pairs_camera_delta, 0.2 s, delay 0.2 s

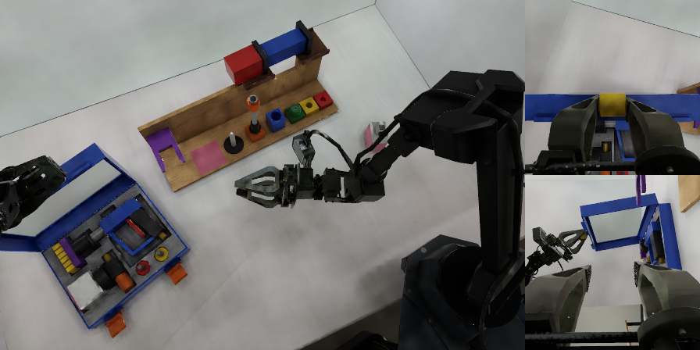R -40 25 647, -100 -1 1, 1 39 92, 45. L -378 22 539, -38 -13 92, 76 -61 23, 28. Camera 763, -1 -35 -94

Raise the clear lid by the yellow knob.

R: position x=+0 y=+0 z=+0 rotation rx=+0.0 ry=-0.1 rz=+0.0 grip=-1 | L: position x=-17 y=-20 z=+4 rotation rx=+1.9 ry=-1.4 rz=+0.5 grip=-28
